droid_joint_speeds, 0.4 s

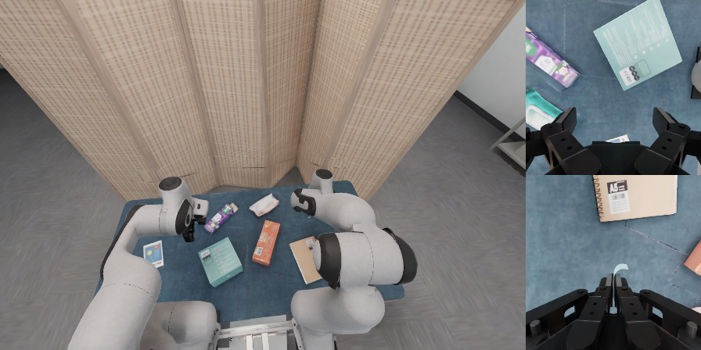R joints -9 -3 3 -143 0 141 120, 460 -308 157, 0 0 -100, -14 99 0, 2. L joints -1 -40 0 -154 1 113 45, 330 248 296, -1 1 -100, -100 2 1, 85. Camera -78 -17 1147, 63 -4 -77, -6 -100 1

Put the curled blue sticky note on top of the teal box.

[0.10, -0.18, 0.15, -0.16, 0.03, -0.02, -0.05, 1.00, 0.09, 0.09, 0.17, 0.06, 0.11, 0.03, 0.18, 0.00]
